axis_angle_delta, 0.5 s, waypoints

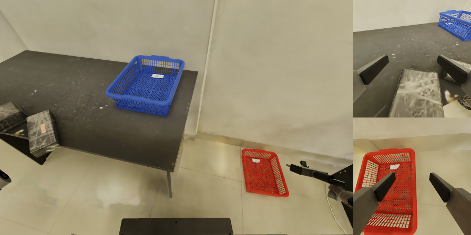R 580 -787 220, 62 -2 -78, -17 -98 -12, 57. L 589 683 854, 76 -44 -48, -50 -86 -1, 82. Base. Camera 145 1 1208, 67 0 -75, -1 -100 0

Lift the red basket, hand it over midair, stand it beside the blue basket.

right position: 0.0 -0.2 -8.0; rotation: -0.49 -0.26 -0.83 0.3; gripper: 5.8
left position: 0.0 0.0 0.6; rotation: 0.62 -0.75 0.21 0.1; gripper: 8.2
base: 0.0 0.0 0.0
